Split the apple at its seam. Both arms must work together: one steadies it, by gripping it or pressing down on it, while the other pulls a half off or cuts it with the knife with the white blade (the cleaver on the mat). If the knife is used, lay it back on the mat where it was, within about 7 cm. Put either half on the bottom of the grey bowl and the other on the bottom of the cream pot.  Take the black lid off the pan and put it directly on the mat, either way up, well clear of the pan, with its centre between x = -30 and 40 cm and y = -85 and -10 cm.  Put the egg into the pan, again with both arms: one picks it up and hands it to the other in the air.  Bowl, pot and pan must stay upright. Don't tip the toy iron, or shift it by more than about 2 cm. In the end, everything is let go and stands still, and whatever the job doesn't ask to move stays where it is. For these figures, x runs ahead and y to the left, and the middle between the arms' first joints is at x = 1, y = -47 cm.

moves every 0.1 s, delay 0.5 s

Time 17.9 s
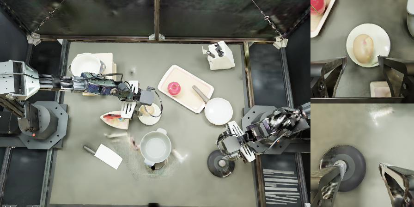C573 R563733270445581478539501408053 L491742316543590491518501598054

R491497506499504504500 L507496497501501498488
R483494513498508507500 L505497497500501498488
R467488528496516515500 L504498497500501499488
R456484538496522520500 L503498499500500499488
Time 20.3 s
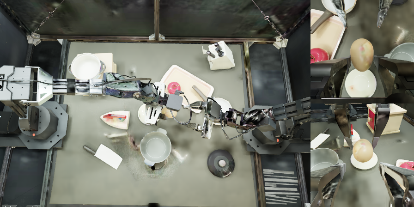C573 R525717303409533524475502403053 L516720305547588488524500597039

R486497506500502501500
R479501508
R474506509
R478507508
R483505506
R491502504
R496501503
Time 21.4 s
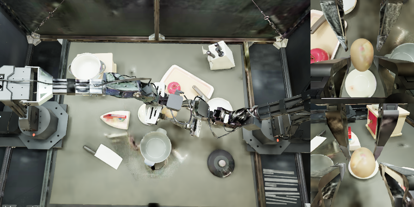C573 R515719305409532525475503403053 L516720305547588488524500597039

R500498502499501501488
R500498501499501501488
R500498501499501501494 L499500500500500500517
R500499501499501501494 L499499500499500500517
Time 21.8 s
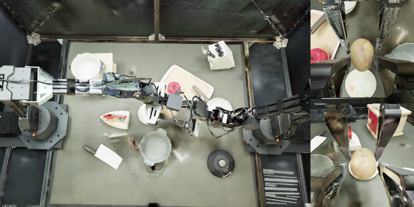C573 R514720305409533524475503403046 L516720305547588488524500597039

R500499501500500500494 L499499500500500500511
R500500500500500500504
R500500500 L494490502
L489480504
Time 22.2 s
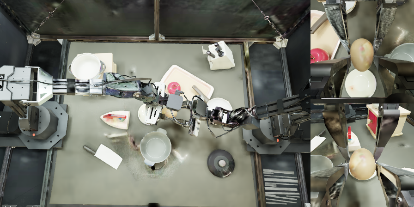C573 R514720306409533525475502403041 L516720305547588488524500597041

R507499500500500499500 L489474514498506502500
R514498499499500498500 L490476524497511505500
R531501501496499493500 L501494541493521505500
R546507504494498488500 L509514551489530505500
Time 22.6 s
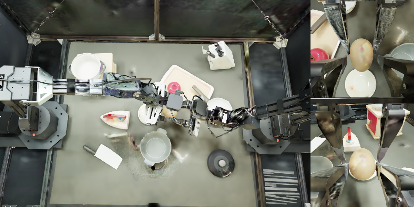C573 R514719306409532525474502403041 L516720305547588488524500597054

R561513508493500482500 L514534557484536497500
R569516509493501478500 L515540558480538489500
R573519508494502476500 L514540553480536481500
R575521509495503474500 L513536547481533475500
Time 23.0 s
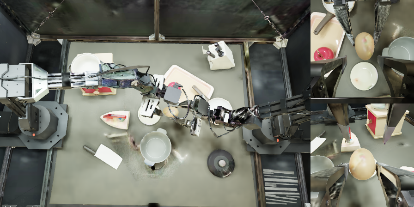C573 R516719305409534524474500403041 L513712310542589482535503594054

R572522508496506474500 L511525532485524477500
R568521508497507474500 L507517521489517481500
R555518507499506478500 L505505507494509488500
R543515506498506483500 L502499499496504495500
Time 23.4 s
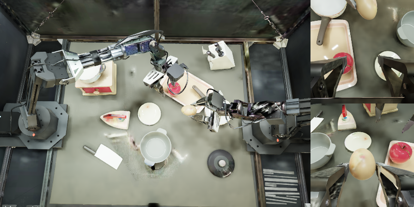C573 R536721308418553521474497404041 L517723329531581450573513567054

R525511502498504489500 L501496497498502498500
R513508500499502494500 L501497497
R505505499499500497500 L500498497
R503505498 L500497497
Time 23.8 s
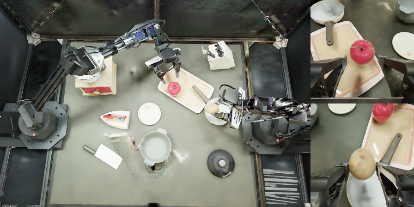C573 R559726311437574522467500406041 L519732342533563430590501543054

R503505498 L500498497
R503505498 L500499498
R502504499
R501504499
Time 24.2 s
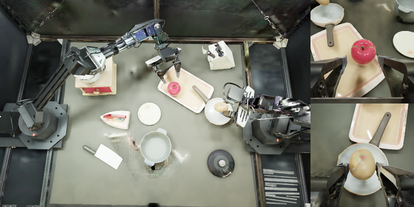C573 R567728313446580525462503408041 L520732342533562428591500541054

R501502499
hold
hold
hold
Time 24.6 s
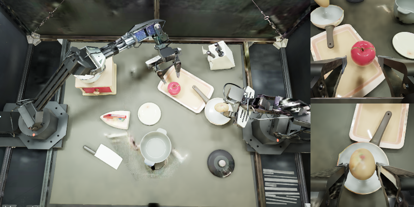C573 R567729312446581524462503407041 L520732342533561428591499541054

hold
R500509500
R500518500500501500500
R500526500
R500529500
R500524499
R500518499
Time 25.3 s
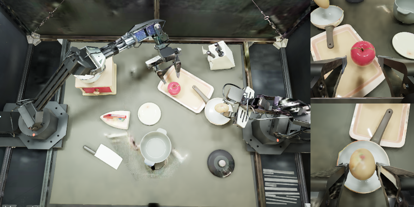C573 R568730312447582524463503407041 L520732341533561427591499541054

R500510500
R500504500
R500502500500500500514
R500501500500500500513
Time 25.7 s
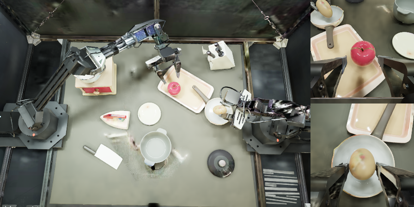C573 R568739312448582524462503408041 L520732341533561427591499541054

R500501500500500500510
hold
R501492500500500501500
R501484500499501502500
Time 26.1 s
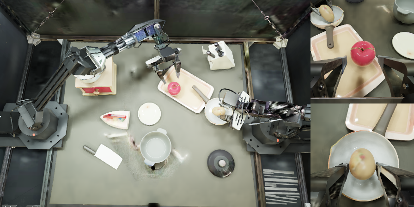C573 R568742312448582524462503408043 L520732341533561427591499541054

R486478504498504510500
R469475510497507519500
R451477518498515526500
R442481525497523528500
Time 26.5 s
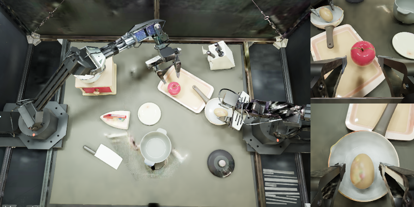C573 R568742312447582524462503408053 L520732341533561427591499541054

R435486527498527524500
R433489528500528520500
R440492527504529511500
R448495525506528503500
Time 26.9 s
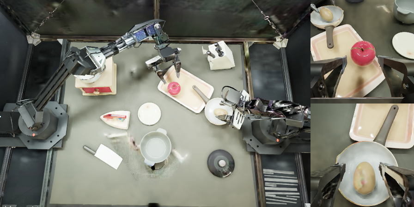C573 R563737313439575525458495409053 L520732341533561427591499541054

R457497520508526496500
R463497517508526493500
R470497511507523490500
R475498506506520488500
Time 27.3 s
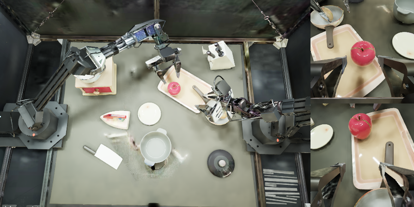C573 R542733323433559545434480427053 L520732341533561427591499541054

R484497501502512493500
R490495498500506499500
R494494498
R494493497
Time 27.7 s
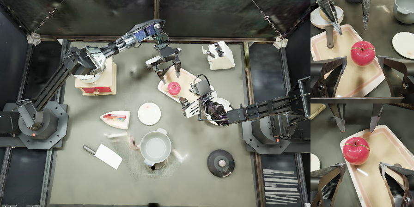C573 R528734332455557569414493450053 L520732341533561427591499541054

R493493497500498503500
R493492497500498503500
R494493497500498503500
R495494498
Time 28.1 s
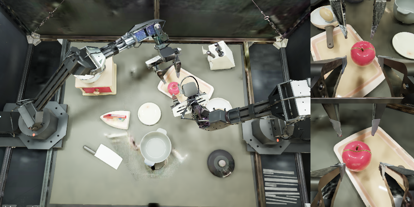C573 R525735334472559576407504463053 L520732341533561427591499541054

R497495499
R499496499
R499497500
hold
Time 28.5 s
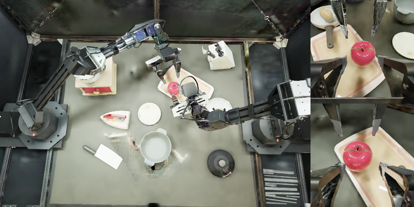C573 R524735333472558576407503463053 L520732341533561427591499541054

hold
hold
R499509500 L500510500
R497518500501499500500 L500519500499499501500
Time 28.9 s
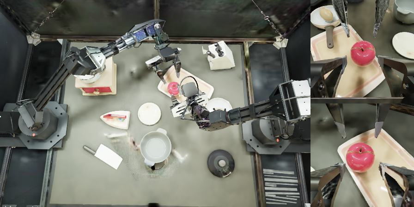C573 R523734333470558576408502462053 L520732341533561427591499541054

R498526500 L500528499
R499530501 L500533498
R501526503 L500528497
R502520504 L500522496
R503513504 L500514496
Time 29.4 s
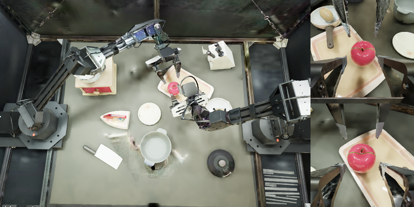C573 R522734333469557576408500462053 L520732342533561428591499541054

R504509504 L499510496
R504507504 L499507497
R504507503 L499506498
R504506503 L499506498
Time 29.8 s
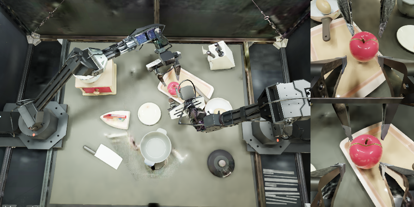C573 R521741332467557576408499460053 L520740341533561428591499541054

R504505503 L499506499
R504504502 L499505498
R503503502 L499504499
R502502501 L499502499
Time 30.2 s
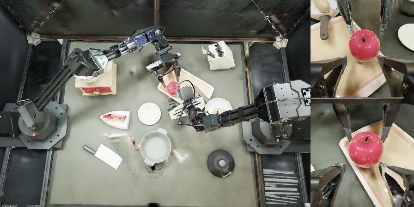C573 R520742333467556576408500460053 L520741341533561428591500541054

R502501501
hold
hold
hold
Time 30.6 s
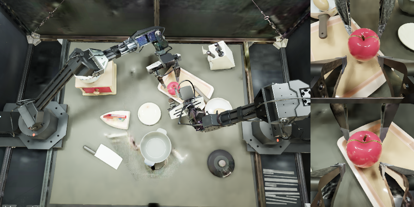C573 R521743333468557576408501460053 L520742341533560427591500541054

R500501503500503500500 L502499498501503500500
R499501505500506500500 L502500496501505500500
R497499507500505500500 L503498495501505500500
R494498507 L504497495
R494498506 L503498496
R494498505 L503497497
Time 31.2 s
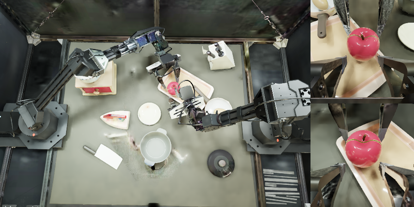C573 R521744334469557576408501461053 L520743340532560427591501541054

R495498504 L502497497
R495498504 L502498497
R495498502 L502497497
R496498502 L501496497
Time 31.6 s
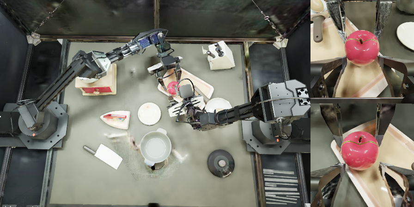C573 R522744336473557577406502466053 L521743338529560426593500536054

R496498502 L501496497
R496498502 L501496498
R497498502500500501495 L501495498501500500495
R498499502500500501495 L501495498500500500495
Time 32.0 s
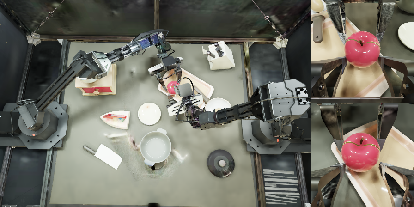C573 R521744337473557577406502466053 L521744338529560426593500537054

R499500502500500500494 L502494498501500499494
R499500501500500500495 L502495498501500499495
R499499502 L502495498500500499495
R500499501500500500506 L502496497500500499506
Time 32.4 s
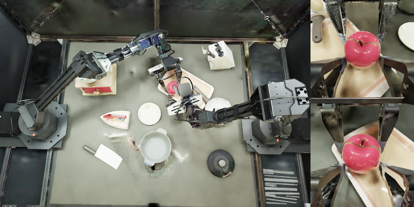C573 R520744337473557577406502466053 L521744337529560426593501537054

L502496498
L502496498
L502496498
L502496498
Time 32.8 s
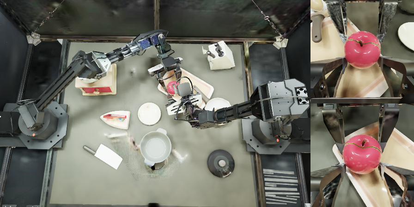C573 R520744337472557577406501465051 L521744337529561426593501537052

L502497498
L502497498
L501497498
L501497498
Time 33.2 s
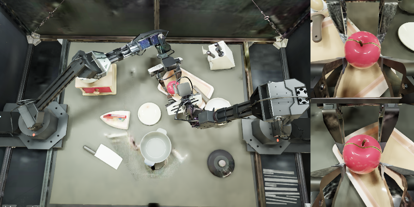C573 R520744337472557577406501465051 L521744337529561426593501537052

L501498498
L501498498
L501500498
L501500498
L500501498
L500501498
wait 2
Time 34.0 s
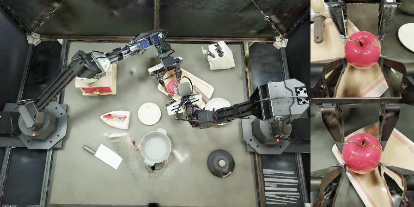C573 R520744337472557577406502465050 L521743337530561427593501538052

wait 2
R499500500500501501514
R500500500500502501505
R500500500501503500500
R500501500501505500500 L498504502
R500501500501506500500 L498505503
R499502500500506500500 L498506503
R500501501500506500500 L498505503
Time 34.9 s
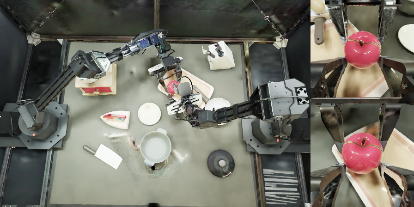C573 R520744338473557577406501466052 L522742337530560426593500538052

R499501502500505500500 L499504503
R500500501501503499500 L499504502
L500504502
R499500501 L500504501
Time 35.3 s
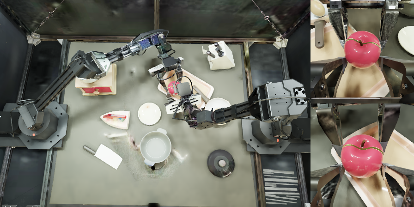C573 R520744338476557579404501471054 L522742336530560426593499537052

L499504501
R499500501501501500495 L499504501
R499500501500500501495 L499503500
R500500501500500501494 L499503500
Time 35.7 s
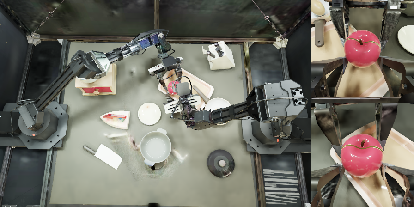C573 R520744338480558579403501475054 L522742337530561426593499537051

R500500501500501500495 L500502500
R500499501500500500495
R500499501500500500506
hold
